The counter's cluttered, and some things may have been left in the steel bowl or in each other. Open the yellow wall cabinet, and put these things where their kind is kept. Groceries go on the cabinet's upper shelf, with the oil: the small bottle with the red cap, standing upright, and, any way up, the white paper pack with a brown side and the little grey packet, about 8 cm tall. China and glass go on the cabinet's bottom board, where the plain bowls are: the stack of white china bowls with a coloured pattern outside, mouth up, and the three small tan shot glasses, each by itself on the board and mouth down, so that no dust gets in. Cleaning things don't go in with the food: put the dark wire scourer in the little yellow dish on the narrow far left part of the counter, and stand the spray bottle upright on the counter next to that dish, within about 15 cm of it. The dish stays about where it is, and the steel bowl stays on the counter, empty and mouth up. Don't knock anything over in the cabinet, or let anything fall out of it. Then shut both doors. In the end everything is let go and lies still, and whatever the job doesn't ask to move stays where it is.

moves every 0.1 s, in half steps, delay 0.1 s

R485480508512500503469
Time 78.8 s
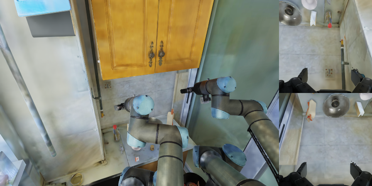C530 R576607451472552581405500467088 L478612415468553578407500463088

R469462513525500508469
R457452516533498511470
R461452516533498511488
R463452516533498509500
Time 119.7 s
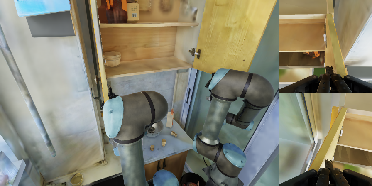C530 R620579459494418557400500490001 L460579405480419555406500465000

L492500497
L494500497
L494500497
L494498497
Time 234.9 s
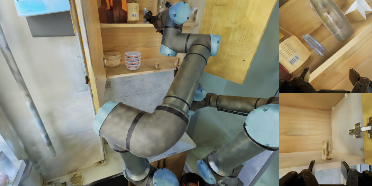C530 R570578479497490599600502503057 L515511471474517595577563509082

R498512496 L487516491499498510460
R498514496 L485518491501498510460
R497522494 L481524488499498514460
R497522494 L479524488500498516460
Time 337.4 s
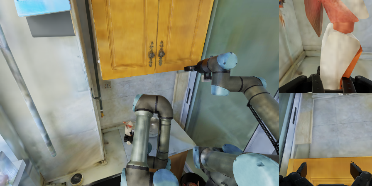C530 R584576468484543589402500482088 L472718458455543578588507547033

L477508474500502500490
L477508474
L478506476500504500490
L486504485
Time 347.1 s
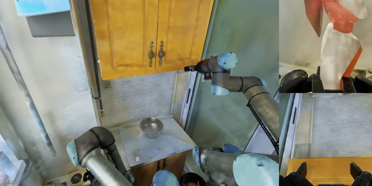C530 R584576468484543589402500482088 L406742400442542569579507561033

L502504500500498500540
L502504500500498498540
L500500500500500500534
L500500500500500500521
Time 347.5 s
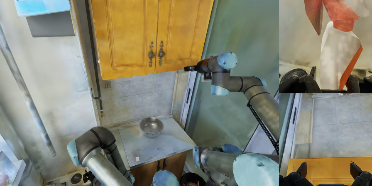C530 R584576468484543589402500482088 L406743400441543569578507562062

L500498500500500500508
hold
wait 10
L505494493
L513488485
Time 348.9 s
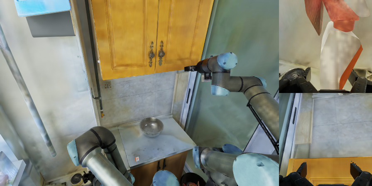C530 R584576468484543589402500482088 L406743399441543569578507562077

L518484478
L520486476
L518486476
L516488478
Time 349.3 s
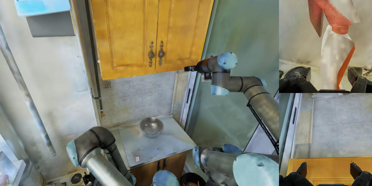C530 R584576468484543589402500482088 L409740396441543569578507562077

L516488480
L516486480
L518486478
L518486476
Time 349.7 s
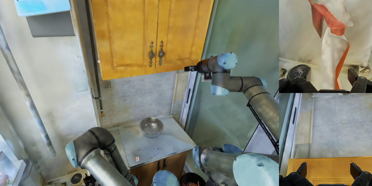C530 R584576468484543589402500482088 L413738392441543569578507562077

L518486478
L514460483500502502511
L509434487500502502511
L507414489500500502511
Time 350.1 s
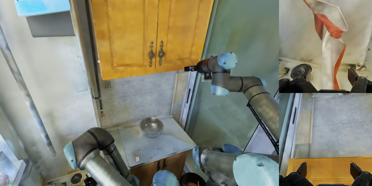C530 R584576468484543589402500482088 L415733389442543569578507562082

L507416491
L505448493
L502478498
hold
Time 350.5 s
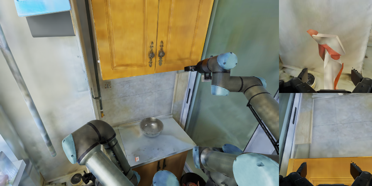C530 R584576468484543589402500482088 L417720387441542569578508562088

hold
hold
hold
hold
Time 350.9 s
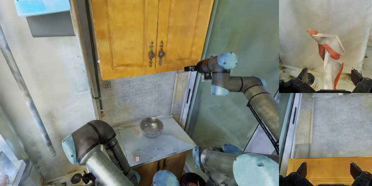C530 R584576468484543589402500482088 L417720387441542569578508562088

hold
hold
hold
hold
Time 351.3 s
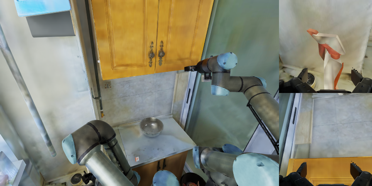C530 R584576468484543589402500482088 L417720387441542569578508562088

hold
hold
hold
hold
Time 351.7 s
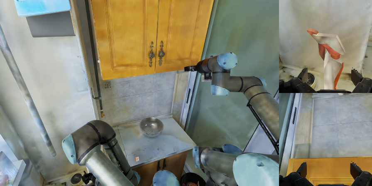C530 R584576468484543589402500482088 L417720387441542569578508562088

done
